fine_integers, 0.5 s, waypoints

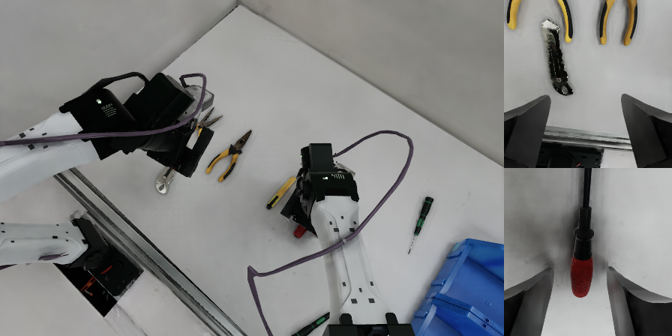R 349 -11 17, 15 0 -99, 9 -100 1, 58. L 268 275 138, 40 7 -91, 15 -99 -1, 78. Camera 155 -24 759, 28 24 -93, 63 -77 -1
34933,-1068,1712,31262,1405,2351,5785,26832,27481,13827,-30228,-2170,-6436,7839

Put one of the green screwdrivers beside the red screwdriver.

36011,-2108,7541,31220,1251,2995,5846,26830,27481,13827,-30229,-2169,-6427,7750
